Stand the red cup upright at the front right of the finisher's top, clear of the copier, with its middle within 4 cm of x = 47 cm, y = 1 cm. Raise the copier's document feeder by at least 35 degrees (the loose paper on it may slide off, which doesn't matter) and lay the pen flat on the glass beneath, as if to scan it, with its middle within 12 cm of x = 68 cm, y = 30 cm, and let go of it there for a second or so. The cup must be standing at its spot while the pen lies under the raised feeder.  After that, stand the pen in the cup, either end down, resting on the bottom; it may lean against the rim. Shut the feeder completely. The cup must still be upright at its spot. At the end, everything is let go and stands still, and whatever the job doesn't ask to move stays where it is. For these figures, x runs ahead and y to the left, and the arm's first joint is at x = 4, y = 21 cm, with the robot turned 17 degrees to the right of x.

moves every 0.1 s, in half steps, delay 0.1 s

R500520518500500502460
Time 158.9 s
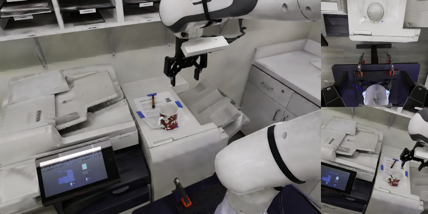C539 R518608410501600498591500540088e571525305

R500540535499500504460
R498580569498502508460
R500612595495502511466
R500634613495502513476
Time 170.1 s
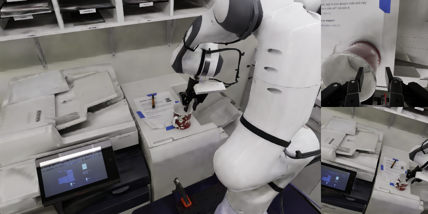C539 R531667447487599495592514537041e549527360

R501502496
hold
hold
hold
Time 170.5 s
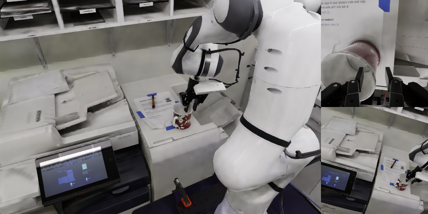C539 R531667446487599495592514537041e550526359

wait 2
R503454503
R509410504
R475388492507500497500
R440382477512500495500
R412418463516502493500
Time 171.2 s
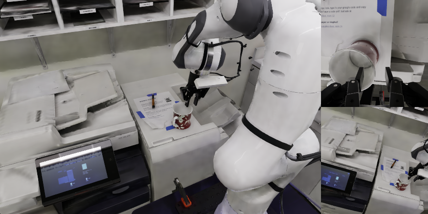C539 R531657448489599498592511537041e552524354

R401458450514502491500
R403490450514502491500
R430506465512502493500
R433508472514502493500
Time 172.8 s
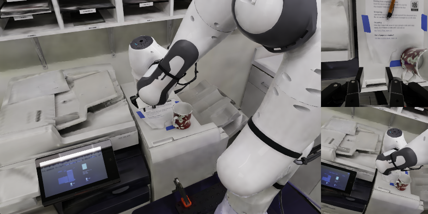C539 R482650427503595532593486533041e548521340

R416514490512502501500
R404514490514502501500
R417514493510502500500
R414516490512502503500
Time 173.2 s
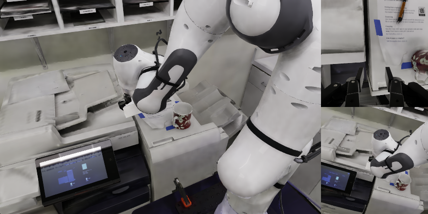C539 R472650424502592539593485532041e545522341

R414518492514502503500
R404518488516502504500
R420518491512504501500
R418518491512504501500
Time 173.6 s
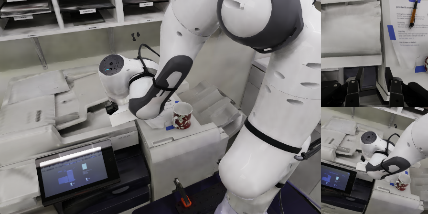C539 R459651419498588547594486531041e540523344

R413516494514504501500
R403516491518504504500
R417516493514504501500
R414520492514504503500
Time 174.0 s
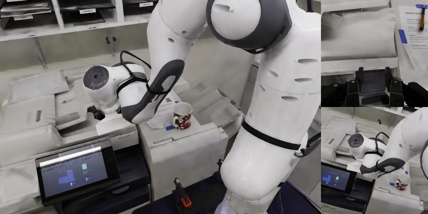C539 R449652416495585553594486530041e536525346

R409522495514504503500
R401524493518502504500
R417526497514502501500
R414534498514502503500
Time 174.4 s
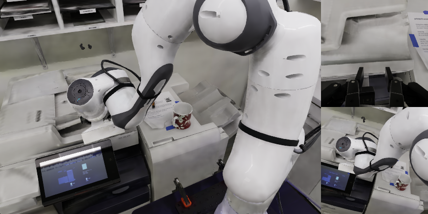C539 R438653413492580559595487529041e529528349

R409540503513502505500
R401544503515502506500
R415542504512502503500
R418554516512502503500
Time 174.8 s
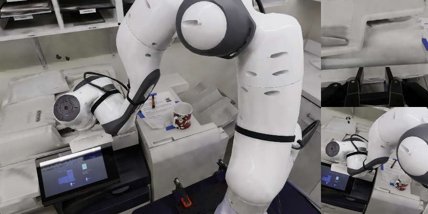C539 R425656411488574566595489529041e521533352

R422562527510502502500
R426566534509502504500
R434564534508502502500
R450560537
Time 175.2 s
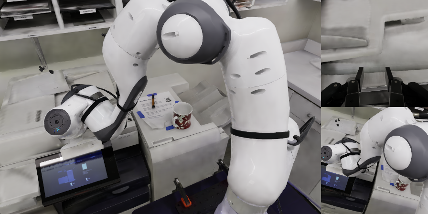C539 R417661412486571569595491529041e514538355

R462552538
R472546539
R479538536
R482534533
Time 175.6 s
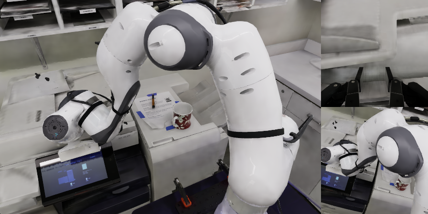C539 R412667416485570570595491529041e508543358

R483532529
R486530523
R487530522
R489532522
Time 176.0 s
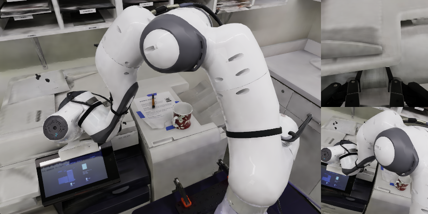C539 R411669418485570570595491529041e507545360

R489530522
R491526519
R492524517
R493520513
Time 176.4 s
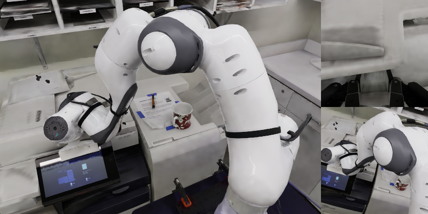C539 R411670419486570570595491529041e506547360

R493520513
R493518513
R493518511
R495518511
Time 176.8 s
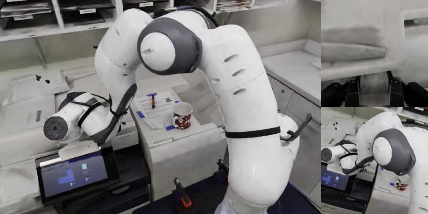C539 R410671420486570570595491529041e505547361

R496514507
R499508506
R500500502
R500496500
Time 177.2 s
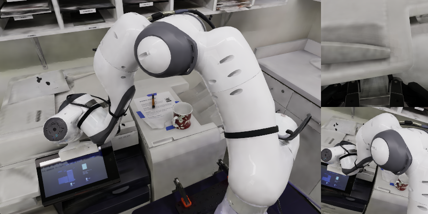C539 R409674421486570570596491528041e504549362

R502494499
R503496497
R505496497
R505496497
R504496499
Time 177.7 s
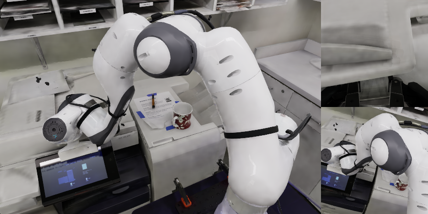C539 R409673421487570570595490528041e504549362

R504496499
R504496499
R504496499
R504496499
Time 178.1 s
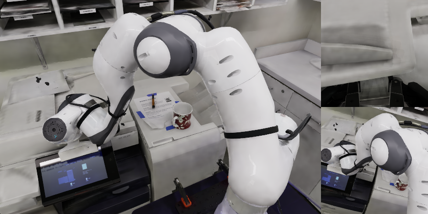C539 R409673421487570570595490528041e504549362

R504498499
R505498497
R505500497
R505500497
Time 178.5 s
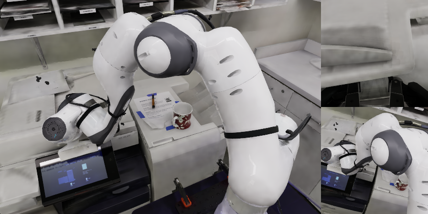C539 R409673421487570570595490528041e504549362

R504500499
hold
hold
hold
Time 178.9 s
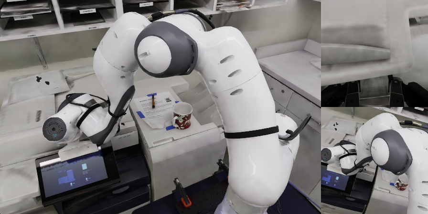C539 R410673421487570570595490528041e505549361

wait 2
R497490505
R496478509
R491452520
R487432530
R483402539
R473366553
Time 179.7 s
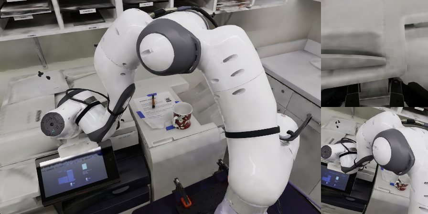C539 R410670421489571569595487528041e506547361

R471370555504502509500
R463334571507502512500
R463350569509502514500
R463368567511502515500
